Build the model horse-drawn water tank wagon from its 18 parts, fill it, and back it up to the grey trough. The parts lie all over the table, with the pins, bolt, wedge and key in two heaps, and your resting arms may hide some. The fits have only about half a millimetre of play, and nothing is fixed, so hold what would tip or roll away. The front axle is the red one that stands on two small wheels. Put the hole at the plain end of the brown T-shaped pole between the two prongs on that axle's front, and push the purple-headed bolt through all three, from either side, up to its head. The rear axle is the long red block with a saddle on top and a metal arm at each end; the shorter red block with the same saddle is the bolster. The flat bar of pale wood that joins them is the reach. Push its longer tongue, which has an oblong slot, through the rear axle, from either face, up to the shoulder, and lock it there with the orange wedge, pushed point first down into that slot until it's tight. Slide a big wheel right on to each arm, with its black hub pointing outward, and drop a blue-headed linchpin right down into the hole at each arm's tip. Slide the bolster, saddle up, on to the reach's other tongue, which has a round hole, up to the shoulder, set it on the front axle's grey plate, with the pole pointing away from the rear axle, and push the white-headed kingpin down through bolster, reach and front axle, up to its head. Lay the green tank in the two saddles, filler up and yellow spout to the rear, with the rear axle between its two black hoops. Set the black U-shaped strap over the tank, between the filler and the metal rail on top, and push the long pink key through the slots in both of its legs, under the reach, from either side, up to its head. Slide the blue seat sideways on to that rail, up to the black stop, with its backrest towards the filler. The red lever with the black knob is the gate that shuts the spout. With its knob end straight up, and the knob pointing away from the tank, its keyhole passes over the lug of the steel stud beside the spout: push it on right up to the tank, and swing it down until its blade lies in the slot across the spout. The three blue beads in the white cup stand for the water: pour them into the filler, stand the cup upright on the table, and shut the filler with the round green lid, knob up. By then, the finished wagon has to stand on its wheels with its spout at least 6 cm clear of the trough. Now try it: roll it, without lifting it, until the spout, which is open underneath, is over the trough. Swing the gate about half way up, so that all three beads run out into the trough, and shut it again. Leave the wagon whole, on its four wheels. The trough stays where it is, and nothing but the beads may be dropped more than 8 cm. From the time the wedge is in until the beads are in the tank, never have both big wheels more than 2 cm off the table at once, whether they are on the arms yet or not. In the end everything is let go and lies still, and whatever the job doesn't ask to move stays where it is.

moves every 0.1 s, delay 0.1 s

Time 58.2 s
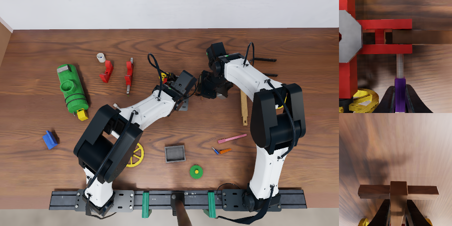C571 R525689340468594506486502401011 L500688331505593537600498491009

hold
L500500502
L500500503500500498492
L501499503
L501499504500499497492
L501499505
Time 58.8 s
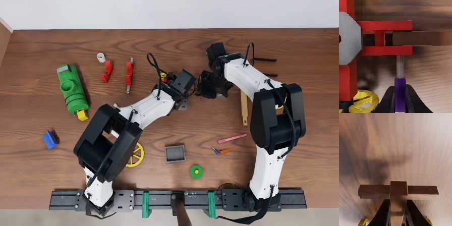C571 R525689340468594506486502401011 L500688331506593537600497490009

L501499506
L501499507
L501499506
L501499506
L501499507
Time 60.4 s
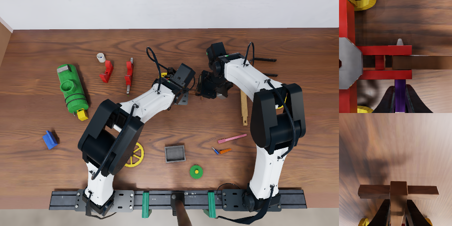C571 R524689340467594506486502401011 L501688336507593537600496491009

R501500500500499500530 L500500501501500500514
R500500500500499500521 L500500501501500500511
hold
hold
hold
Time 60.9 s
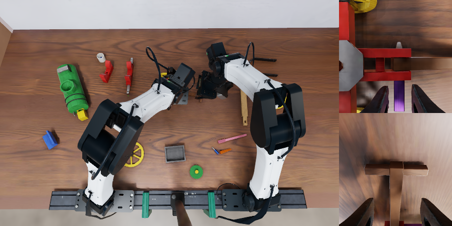C571 R525689340468594506487502401040 L501688337507592538600495491022

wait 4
R501494500 L500496495
R502489500500501500500 L500491492498501501500
R505481501501500500500 L500481490
R506475502503498500500 L501471489
R511474505506493498500 L503463496502505499500
R515475508509488497500 L505459501503509499500
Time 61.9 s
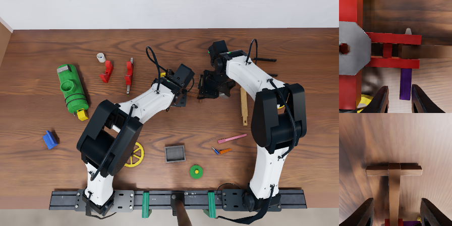C571 R527686339469595502488498401040 L498687333503595532600499491022

R519479510512482496500 L507466506502516500500
R523484511514478494500 L507474508501520501500
R524487510514475493500 L506480509500524502500
R525488509513474492500 L505486509498525503500
R525489508513473492500 L505492508497527503500
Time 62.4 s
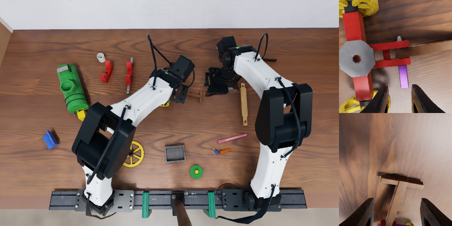C571 R536684341473596504512508401040 L498678336506595532595504470022

R526491508512473492500 L505499507496527503500
R526492506511473492500 L504502505495528503500
R526492506510472492500 L504500505496528503500
R526493506509472491500 L505498505496528502500
R526494506509472491500 L505498505496528501500
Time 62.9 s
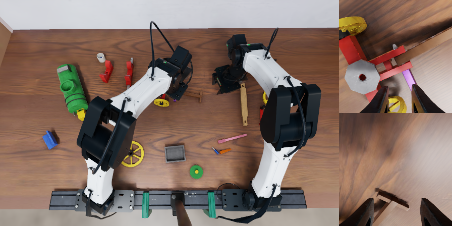C571 R545684343478597506540515410040 L498678340508597525582508443022

R526497505508472491500 L504499505497529500500
R527498503506472491500 L504500505497529499500
R527498503505472491500 L503499504497529499500
R527500503505472491500 L504498504497529498500
R527502502504471491500 L504498504497529498500
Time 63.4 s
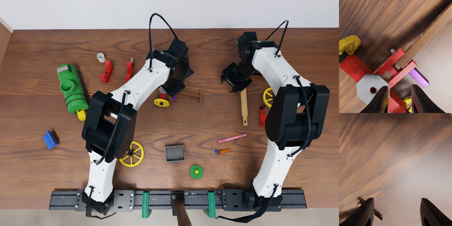C571 R557683344484598508571517431040 L497678343512598516556507417022

R527502500503471491500 L504498504497529497500
R527502500502471491500 L504499504497529496500
R527501500502471492500 L504499503498529495500
R525501500501472492500 L504498503498528494500
R523501499500474493500 L504497502498525494500
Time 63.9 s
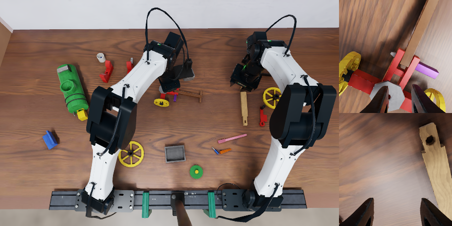C571 R568684344490599506590511459040 L497679347516598509525504403022

R518500500500479494500 L504498501499521494500
R515500500501482495500 L505498500499518494500
R513500500501485495500 L505498499498515495500
R512500499500486496500 L505498499498513495500
R511500499500488496500 L504499500498511495500
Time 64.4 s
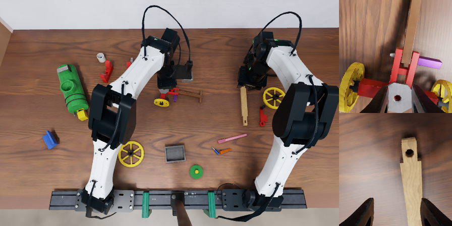C571 R574684344494600504598506480040 L497678348520598505504504400022

R509500499500490497500 L504499499498509495500
R508500500500491497500 L504498499498509495500
R508500499499491497500 L504498498498509495500
R506500500500493498500 L504498499498506495500
R504500500500496498500 L504498498498504496500
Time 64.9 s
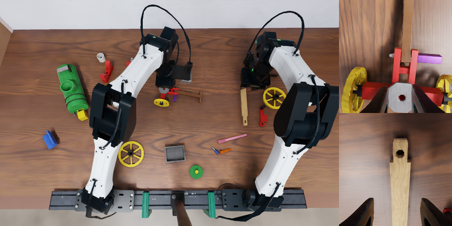C571 R578684343496600503600504491040 L497678349522598503493504400022

R503500501 L504499498498502496500
L505499498497501496500
L505499497497500496500
L504499498498500497500
L502499499
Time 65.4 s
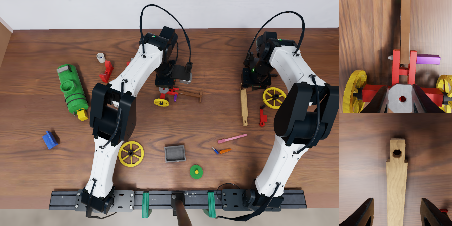C571 R578684343497600503600503493040 L498678348524597501491503400022

hold
hold
hold
hold
hold
R498510499500500500508 L500510497500502501531
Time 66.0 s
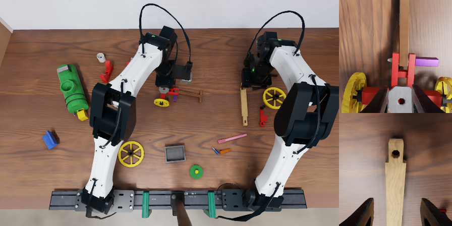C571 R578684343498600503600503493040 L498678348525597500491502400022

R498518498500499500508 L501518495500504501531
R497520495 L500520493499505501515
R496523490497499501500 L500522491498504502500
R496522491497500501500 L501522492499504502500
R496520491 L501521492498503502500
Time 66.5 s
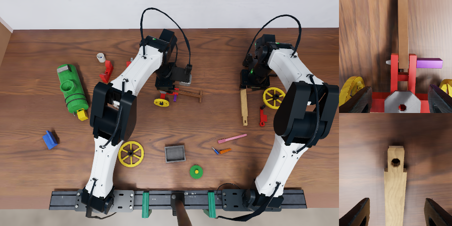C571 R578688344498600505600502493048 L498682348525597500488503401052

R496516491497500501500 L501518491498503502500
R496515492 L501516492498502501500
R497515493 L502516493
R497516492 L503516493
R496515492 L503516493
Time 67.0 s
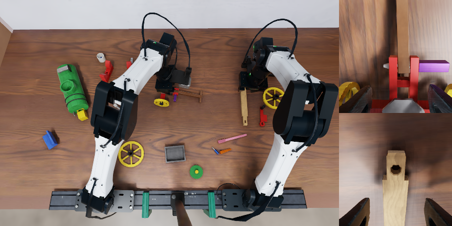C571 R578692344498600505600502493048 L498686348525597500487503401052

R496514493 L503515493
R497513493 L504513493
R497511493 L504512493
R496510492 L503510493
R496509492 L503508493
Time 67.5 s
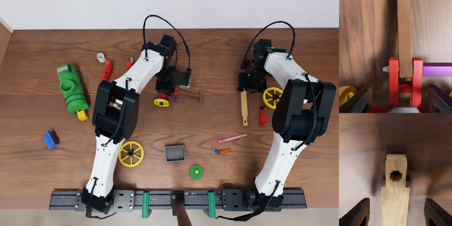C571 R578694345498600504600502493048 L498688348525597499487502401052

R496509492 L503508493
R497508492 L503508493
R496508492 L503508493
R497506493 L502506494
R498503497 L502504496
L502502497
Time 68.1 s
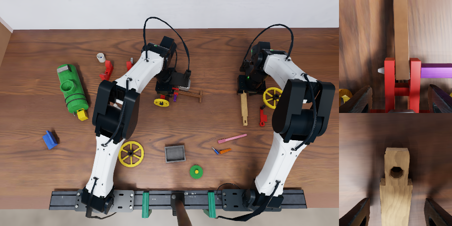C571 R578696343498600502600503493048 L498690347525597498487501401052

L502501498
hold
hold
hold
hold
R500500500500500500462 L500499500501500501460
